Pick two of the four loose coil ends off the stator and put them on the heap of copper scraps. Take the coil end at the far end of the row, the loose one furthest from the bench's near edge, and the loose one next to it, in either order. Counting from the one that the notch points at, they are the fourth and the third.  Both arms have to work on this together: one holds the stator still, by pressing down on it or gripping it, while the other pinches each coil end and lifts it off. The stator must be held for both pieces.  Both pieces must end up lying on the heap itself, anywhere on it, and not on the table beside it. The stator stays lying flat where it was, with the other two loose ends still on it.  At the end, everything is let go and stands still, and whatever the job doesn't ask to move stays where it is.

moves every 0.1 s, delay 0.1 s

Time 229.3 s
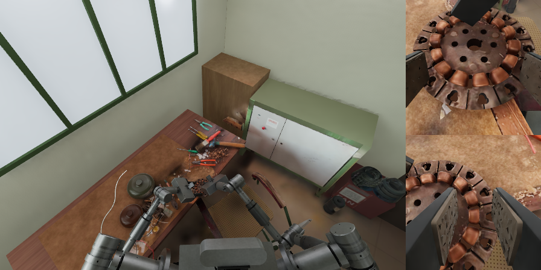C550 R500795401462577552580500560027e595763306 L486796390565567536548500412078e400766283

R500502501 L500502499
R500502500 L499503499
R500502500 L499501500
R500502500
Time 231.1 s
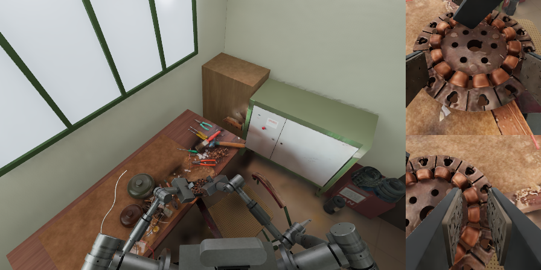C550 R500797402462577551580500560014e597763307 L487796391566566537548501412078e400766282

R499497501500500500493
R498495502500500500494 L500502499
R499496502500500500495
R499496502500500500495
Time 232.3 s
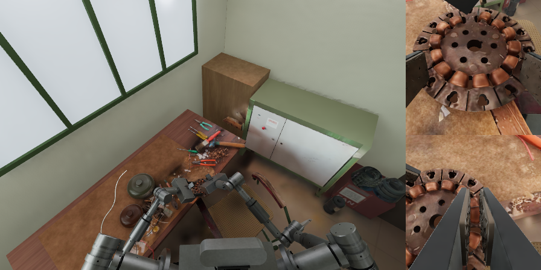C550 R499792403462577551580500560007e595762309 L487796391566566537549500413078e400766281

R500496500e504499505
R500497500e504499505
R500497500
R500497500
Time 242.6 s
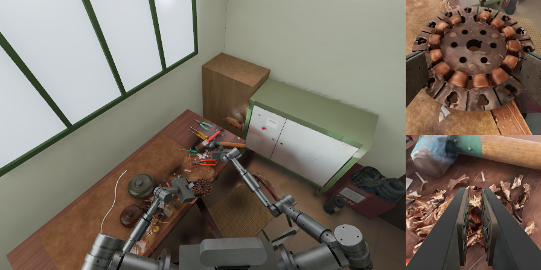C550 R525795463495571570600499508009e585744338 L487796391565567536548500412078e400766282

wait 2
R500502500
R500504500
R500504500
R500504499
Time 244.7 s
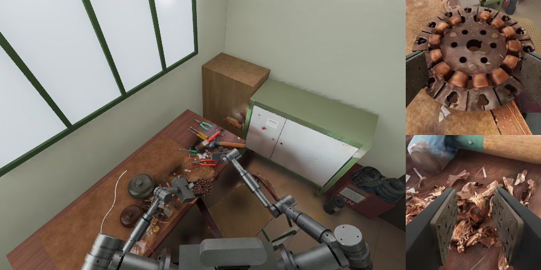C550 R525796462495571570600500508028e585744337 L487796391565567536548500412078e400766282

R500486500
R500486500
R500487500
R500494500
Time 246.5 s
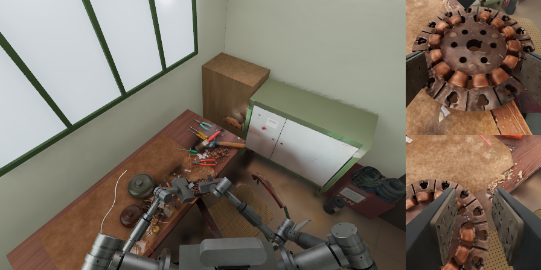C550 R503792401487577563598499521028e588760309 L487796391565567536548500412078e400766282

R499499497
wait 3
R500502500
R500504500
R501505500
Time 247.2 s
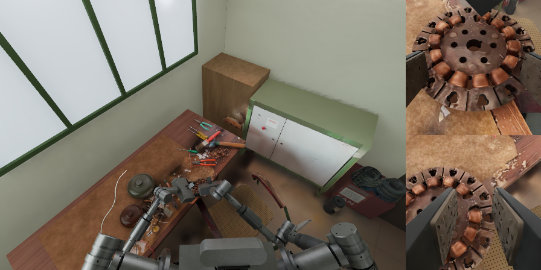C550 R503792398486577562598500521028e588761308 L487796391565567536548500412078e400766282

R500503501e508500509
R500503500e509499511
R500503500
R500504501
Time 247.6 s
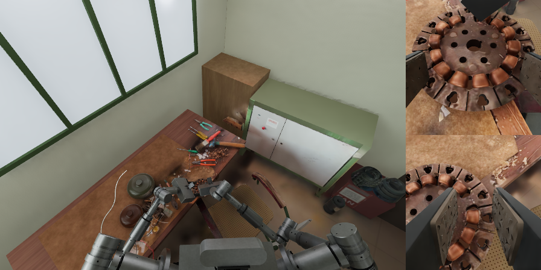C550 R503794398487577562598500521028e590761309 L487796391565567536548500412078e400766282

R500504500
R500503500
R500502500e506499507
R500503500e507499508
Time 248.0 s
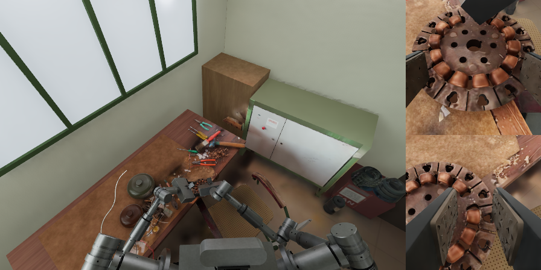C550 R503795398487577562598500521028e590761310 L487796391565567536548500412078e400766282

R501504501
R500504500
R500503500
hold
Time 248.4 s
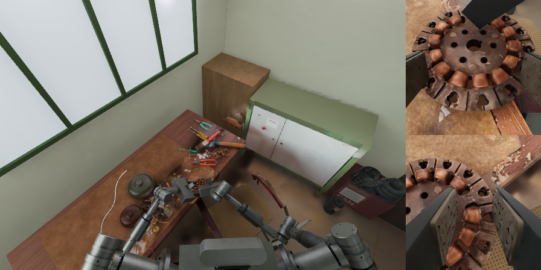C550 R503796398487577562598500521028e592761311 L487796391565567536548500412078e400766282

hold
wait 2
R500500500500500500492 L499502499
R500500500500500500492 L498505498
R500500500500500500486 L499504498
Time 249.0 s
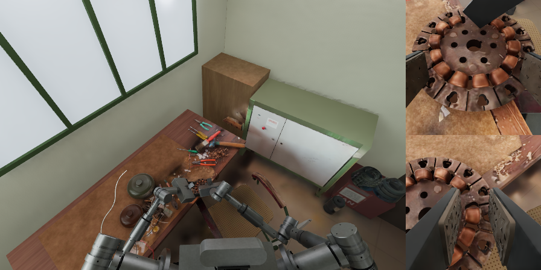C550 R503796398487577562598500521020e592761311 L487796391566566537548500412078e400766282

R500500500500500500487
R498498501500499500492
R498495502500500500493
R499495502500500500495
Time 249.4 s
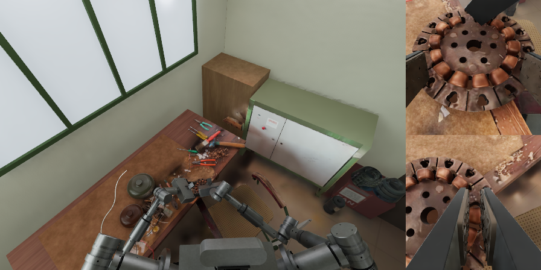C550 R503796398487577562598500521008e592761312 L487796391566566537548500412078e400766281

R498495502500500500495e501497509
R498495502e501497510
R498495503
R499494503
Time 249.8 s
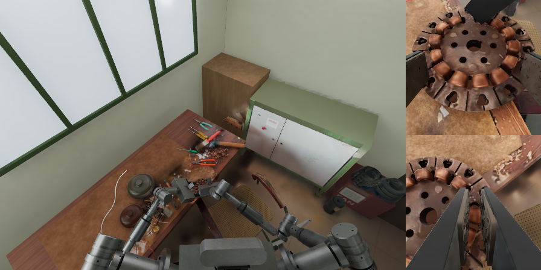C550 R503796398488578561598499521008e592760315 L487796390566566537549500413078e400766281

R499493502
R500493502
R499494500
R500496500
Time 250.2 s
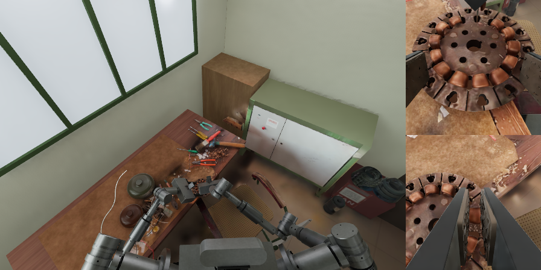C550 R503792400487577563598500521008e591759316 L487796390566566537549500413078e400766281

R500496500
R500496500e503498506
R500497500e504498507
R500497501
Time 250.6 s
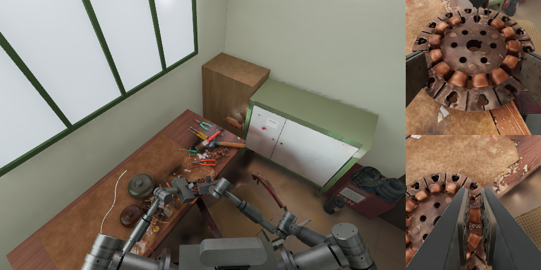C550 R502791399487577562598500521008e591759316 L487796390566566537549500413078e400766281

R500497500
R500497500
R501498500
R501497500 L500499501
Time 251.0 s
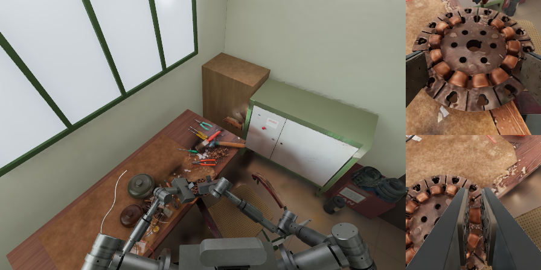C550 R502790399487577562598500521008e591759318 L487796390566566537549500413078e400766281

R500495500 L501497502
R500497500 L501498501
hold
hold
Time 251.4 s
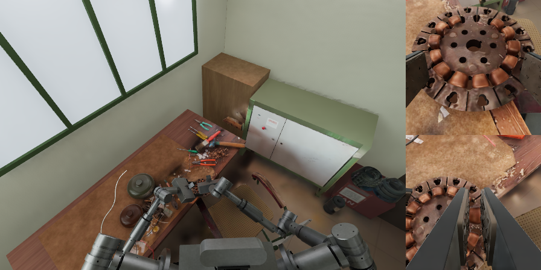C550 R502789399487577562598500521008e591759318 L487796391565567536548500412078e400766282

hold
R501501506e500499502
R504504522500499499492e500496508
R508508541500498498492e499492516
R514510558500498497492e498488522
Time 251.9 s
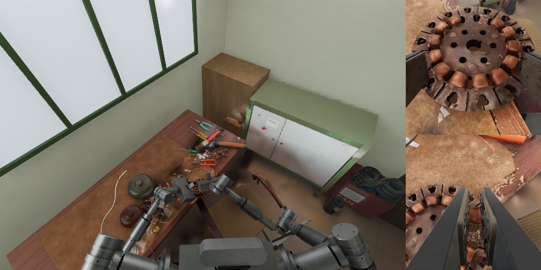C550 R503790406487577562597499522008e591757321 L487796391565567536548500412078e400766282

R517510568500498498492e497484527
R519507571500498499492e497481529
R521505571500497500492e496478530
R520502566500498502492e497478528
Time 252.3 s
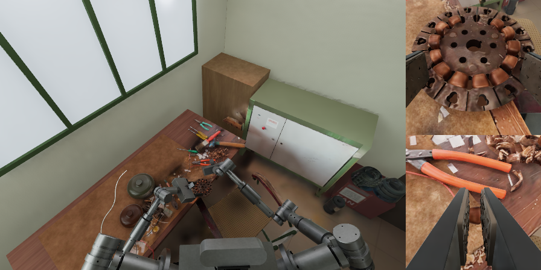C550 R510794439486578561596496527008e589749333 L487796391565567536548500412078e400766282

R518500557500499502492e497478526
R514498545500498503492e497480521
R510498533501499503492e499485515
R505499519e498490509
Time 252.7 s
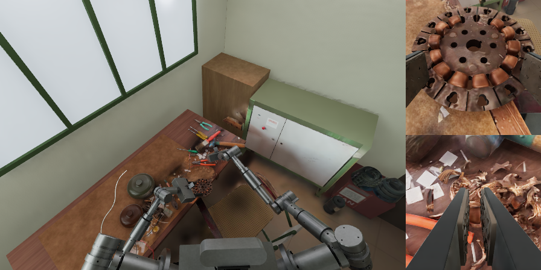C550 R516795458482577561596499529008e588742341 L487796391565567536548500412078e400766282

R502499507e499496504
hold
hold
hold
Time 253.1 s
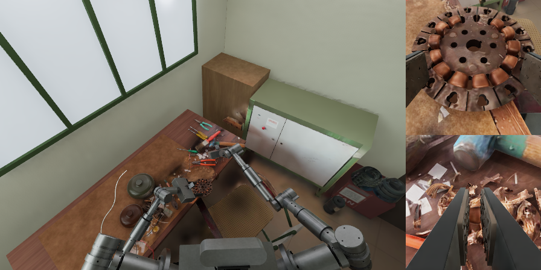C550 R517794461482577561596500529008e588740343 L487796391565567536548500412078e400766282

hold
R500502500
R500503500
R500504500
R500504500
R500504500
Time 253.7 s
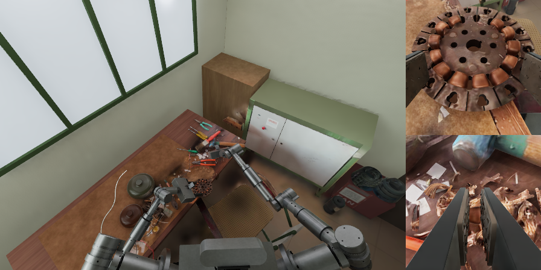C550 R517795462481577561596500529008e588740343 L487796391565567536548500412078e400766282

R500504500
R500504500
R500504500
R500504500
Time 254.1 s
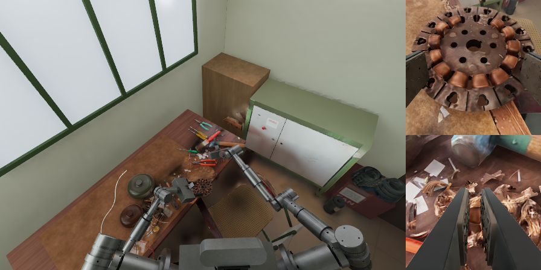C550 R517797462481577561596500529008e587740343 L487796391565567536548500412078e400766282

R500503500
Re495501496
Re495501497
hold
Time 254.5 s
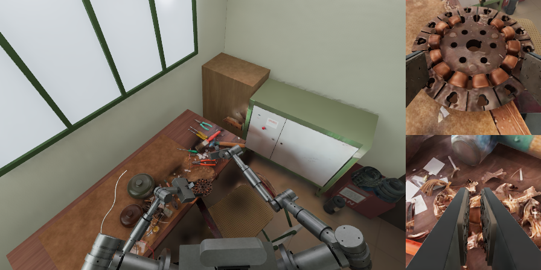C550 R517798462481577561596500529008e586740343 L487796391565567536548500412078e400766282

hold
hold
R501500500500500500516
R500500500500499500516
R500500500500500500509
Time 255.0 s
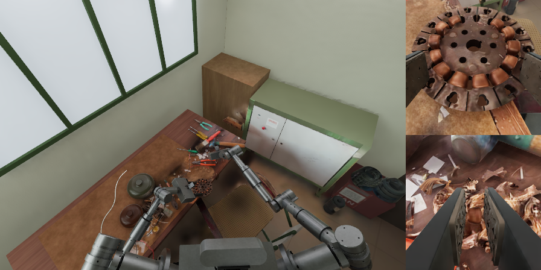C550 R517798461481577561595500530023e586740342 L487796391565567536548500412078e400766282

hold
hold
hold
R500495500 L500495500
R500489500 L500489500
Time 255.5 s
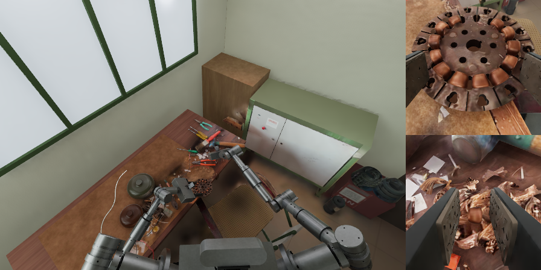C550 R517798461481577561596500529023e586740342 L487796390565567536548500412078e400766282

R500487500 L500487500
R500486500 L500486501
R501486500 L500486501
R500486500 L501485500
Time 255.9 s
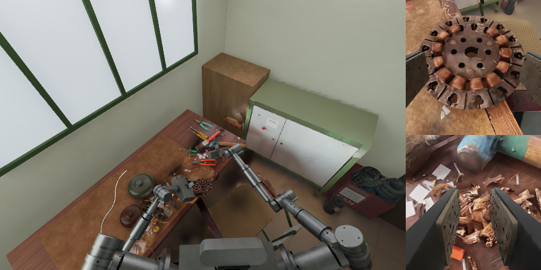C550 R516793461481577561596500529023e586740342 L487792390565567535548500412078e400766284

R500487500 L501485500
R500488500 L500486501
R500493500 L500492501
R500498500 L500497500
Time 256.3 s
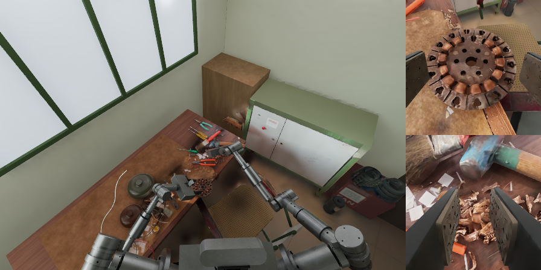C550 R516787461481577561596500529023e586739343 L487786390565567535548500412078e400766286

L500500500
hold
hold
hold
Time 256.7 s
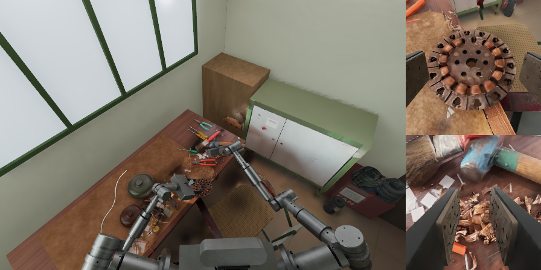C550 R516787461481577561596500529023e586739343 L487786390565567535548500412078e400766286

hold
hold
hold
hold
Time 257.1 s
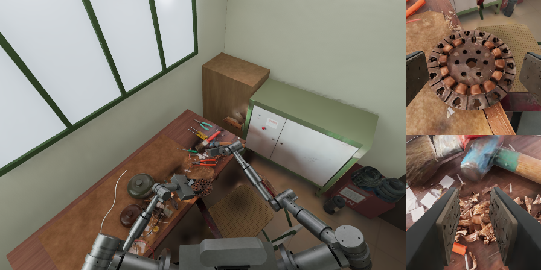C550 R516787461481577561596500529023e586739343 L487786390565567535548500412078e400766286

hold
hold
hold
hold
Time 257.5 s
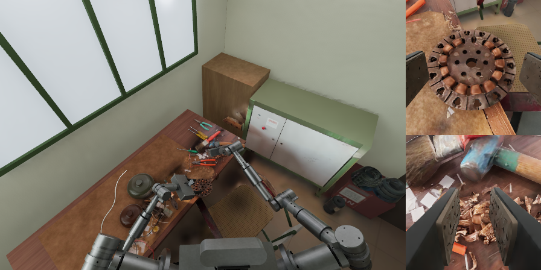C550 R516787461481577561596500529023e586739343 L487786390565567535548500412078e400766286

done
